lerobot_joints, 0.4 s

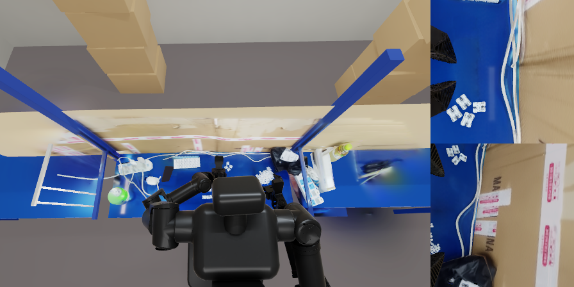R joints 59 -10 -2 -143 -6 25 3, 263 -221 183, 80 13 -59, 15 -99 -1, 95. L joints -14 28 -60 -104 77 26 68, 328 37 43, 47 -2 -88, -6 -100 -1, 26. Camera 15 55 1390, 34 0 -94, -2 -100 -1
{"right_j1.pos": 58.8, "right_j2.pos": -10.2, "right_j3.pos": -2.4, "right_j4.pos": -142.7, "right_j5.pos": -6.5, "right_j6.pos": 24.8, "right_j7.pos": 2.5, "right_grip.pos": 100, "left_j1.pos": -13.9, "left_j2.pos": 28.2, "left_j3.pos": -60.3, "left_j4.pos": -104.3, "left_j5.pos": 76.6, "left_j6.pos": 26.1, "left_j7.pos": 67.9, "left_grip.pos": 27}

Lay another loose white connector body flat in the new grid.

{"right_j1.pos": 58.8, "right_j2.pos": -10.2, "right_j3.pos": -2.4, "right_j4.pos": -142.7, "right_j5.pos": -6.5, "right_j6.pos": 24.8, "right_j7.pos": 2.5, "right_grip.pos": 100, "left_j1.pos": -18.4, "left_j2.pos": 16.5, "left_j3.pos": -60.3, "left_j4.pos": -93.8, "left_j5.pos": 75.3, "left_j6.pos": 28.8, "left_j7.pos": 68.7, "left_grip.pos": 28}
